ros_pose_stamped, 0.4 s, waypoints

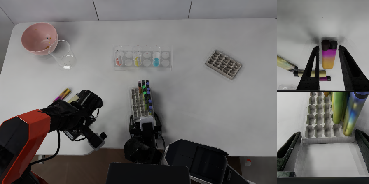R 277 10 14, 92 14 -36, 14 -99 -2, 78. L 234 235 19, 13 15 -98, -74 67 0, 26. Camera 8 -15 868, 40 5 -92, 3 -100 -4
right_pose: {position: {x: 0.2771, y: 0.0101, z: 0.0141}, orientation: {x: -0.823, y: -0.053, z: -0.563, w: 0.048}}
right_gripper: {position: 0.0775}
left_pose: {position: {x: 0.2341, y: 0.2353, z: 0.0188}, orientation: {x: -0.402, y: 0.910, z: 0.042, w: 0.091}}
left_gripper: {position: 0.0256}

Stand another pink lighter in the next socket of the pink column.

right_pose: {position: {x: 0.2770, y: 0.0099, z: 0.0143}, orientation: {x: -0.823, y: -0.053, z: -0.563, w: 0.048}}
right_gripper: {position: 0.0660}
left_pose: {position: {x: 0.2341, y: 0.2355, z: 0.0116}, orientation: {x: -0.402, y: 0.910, z: 0.043, w: 0.091}}
left_gripper: {position: 0.0000}
